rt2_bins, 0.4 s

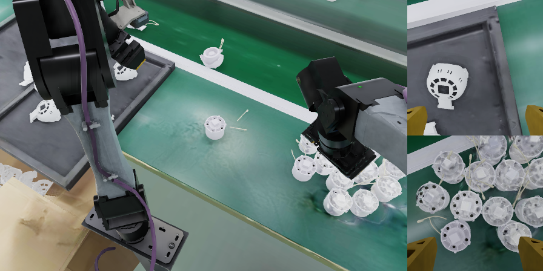R 279 -84 134, 41 -21 -89, -46 -89 -1, 66. L 335 441 124, 34 -11 -93, -30 -95 0, 79. Camera -133 8 698, 49 24 -84, 43 -90 0

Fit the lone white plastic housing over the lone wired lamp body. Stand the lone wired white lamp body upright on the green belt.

0 129 145 110 127 128 115 76 135 145 110 128 129 120 40
